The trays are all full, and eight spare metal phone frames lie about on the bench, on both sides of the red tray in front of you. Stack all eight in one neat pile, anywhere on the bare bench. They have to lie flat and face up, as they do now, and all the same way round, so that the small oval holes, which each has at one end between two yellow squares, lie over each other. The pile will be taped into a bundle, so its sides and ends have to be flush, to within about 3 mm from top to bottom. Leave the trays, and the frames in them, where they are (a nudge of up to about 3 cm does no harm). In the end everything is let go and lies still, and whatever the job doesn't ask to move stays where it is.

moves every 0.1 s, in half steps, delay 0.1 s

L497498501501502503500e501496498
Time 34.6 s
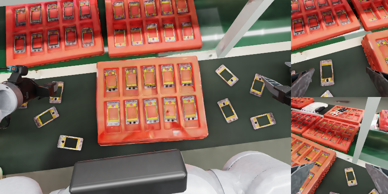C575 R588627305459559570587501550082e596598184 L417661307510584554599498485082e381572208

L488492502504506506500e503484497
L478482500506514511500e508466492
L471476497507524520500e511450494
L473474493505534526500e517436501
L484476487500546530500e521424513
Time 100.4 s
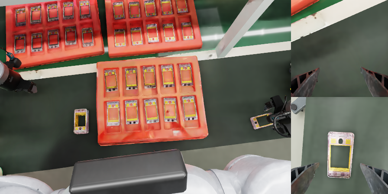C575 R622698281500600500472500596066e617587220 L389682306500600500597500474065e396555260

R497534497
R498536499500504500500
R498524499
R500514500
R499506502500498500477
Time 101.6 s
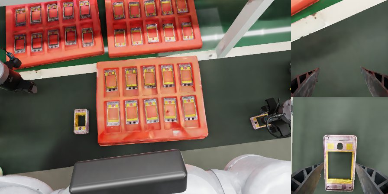C575 R621705281500600500475500597048e618587225 L389682306500600500597500474065e396555260

R468430509502494501500
R445406512500490500500
R410410523502482501500
R389424528502476501500
R374456528502472501500
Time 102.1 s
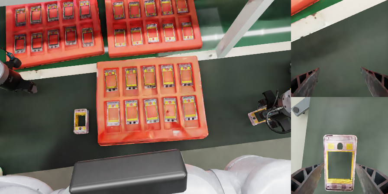C575 R608687284501600499465501594048e617586219 L389682306500600500597500474065e396555260

R369484530502472501500
R366498525499470502500
R365500522499468502500
R363498521500468500500
R362498519500468500500
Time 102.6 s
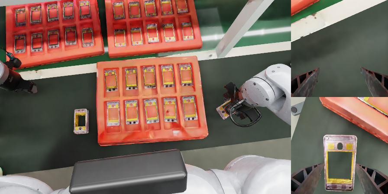C575 R576683291500600500445500584048e618585237 L389682306500600500597500474065e396555260

R361500516500466500500
R362500514500466500500
R362500510500466500500
R362500510500466500500
R361502507500468500500
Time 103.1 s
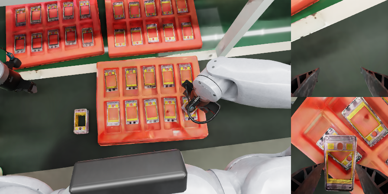C575 R543683295500600500426500567048e607584271 L389682306500600500597500474065e396555260

R360502505499468502500
R361500501499468502500
R362500499500468500500
R359500496500468500500
R360500492500470500500
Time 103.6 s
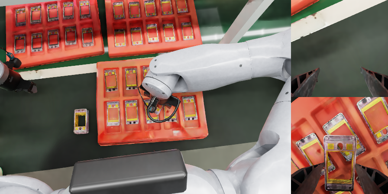C575 R509683296500600500412500547048e580588297 L389682306500600500597500474065e396555260

R360500487500470500500
R359500485499470502500
R359500480499470502500
R361500479500470500500
R361500475500470500500
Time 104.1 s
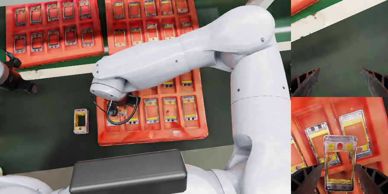C575 R476683295500600500403500523048e547591305 L389682306500600500597500474065e396555260

R362500473500472500500
R365504470499472502500e367502465
R369508467499474502500e373504452
R396526474502478501500
R420542473500484500500
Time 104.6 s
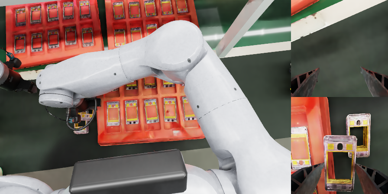C575 R444685290500600500400500500048e517594298 L389682306500600500597500474065e396555260

R456540482498490499500
R478528486
R494520493
R499518491
R500510494e502518496
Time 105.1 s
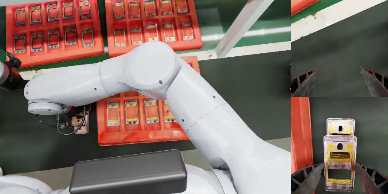C575 R436692287500600500400500493048e507599291 L389682306500600500597500474065e396555260

R500504496e503516497
R500502496
hold
hold
hold
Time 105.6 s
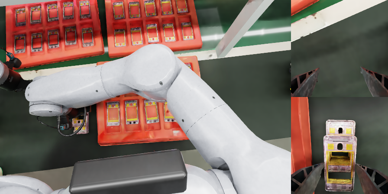C575 R436693286500600500400500493048e508601291 L389682306500600500597500474065e396555260

R500504485
R501508470
R503512467
R501514470
R501512483
R499510491
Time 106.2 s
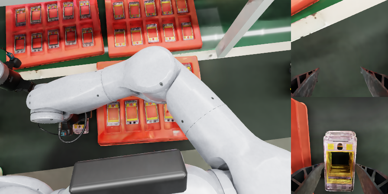C575 R436695281500600500400500494048e507602290 L389682306500600500597500474065e396555260

R499506497e502518494
R499504497e504518495
R499502493
hold
hold
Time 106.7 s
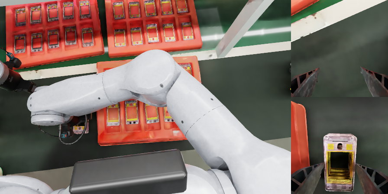C575 R436696280500600500400500493048e508605289 L389682306500600500597500474065e396555260

hold
R501500498500500500518
R501500498500500500518
R502482496500500500512
R500466494
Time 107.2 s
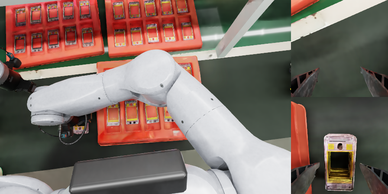C575 R436696280500600500400500493064e508604290 L389682306500600500597500474065e396555260

R500438474
R503418456
R503438425
R503468408
R505488398
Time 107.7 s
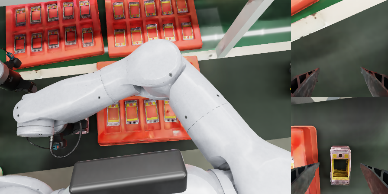C575 R437682269500600500400500495065e508599292 L389682306500600500597500474065e396555260

R505496405
R504502432e476492484
R503502456e481488488
R502500486
R500500494
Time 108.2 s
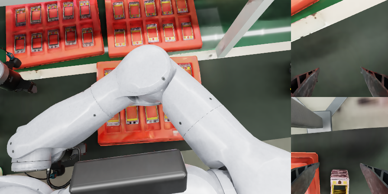C575 R438681252500600499400500494065e504598289 L389682306500600500597500474065e396555260

hold
hold
hold
hold
hold
